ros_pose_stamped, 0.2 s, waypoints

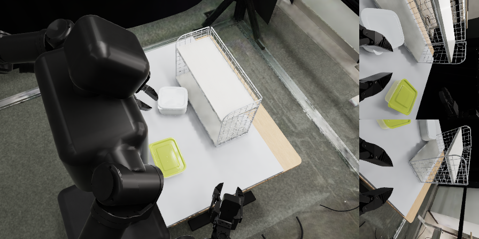R 298 -251 125, 58 66 -47, 74 -67 -2, 47. L 200 184 112, 56 -72 -41, -79 -61 0, 46. Camera 14 -466 1116, 22 46 -86, 91 -42 0
right_pose: {position: {x: 0.2981, y: -0.2512, z: 0.1245}, orientation: {x: -0.786, y: -0.345, z: -0.465, w: 0.216}}
right_gripper: {position: 0.0465}
left_pose: {position: {x: 0.1998, y: 0.1842, z: 0.1123}, orientation: {x: 0.754, y: -0.371, z: 0.486, w: 0.238}}
left_gripper: {position: 0.0457}

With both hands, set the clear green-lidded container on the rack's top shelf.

right_pose: {position: {x: 0.2665, y: -0.2404, z: 0.1142}, orientation: {x: -0.781, y: -0.383, z: -0.436, w: 0.229}}
right_gripper: {position: 0.0451}
left_pose: {position: {x: 0.1940, y: 0.1700, z: 0.1051}, orientation: {x: 0.741, y: -0.416, z: 0.461, w: 0.256}}
left_gripper: {position: 0.0450}
